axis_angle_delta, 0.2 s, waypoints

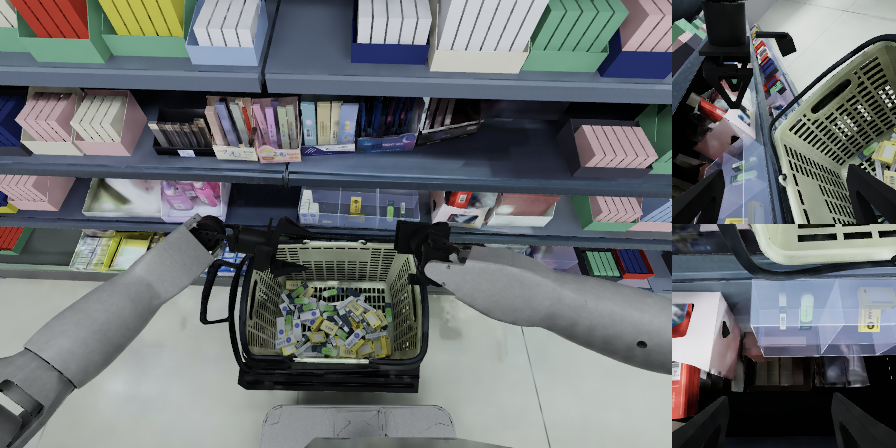R 537 -125 587, 71 -5 -71, 8 100 1, 63. L 472 124 604, -8 -97 -24, -72 22 -66, 75. Base. Camera 160 61 1260, 50 0 -87, 0 -100 0

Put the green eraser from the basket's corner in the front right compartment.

right position: -0.5 -0.3 0.1; rotation: -0.52 -0.04 0.85 0.3; gripper: 7.2
left gripper: 7.6
base: 0.0 0.0 0.0
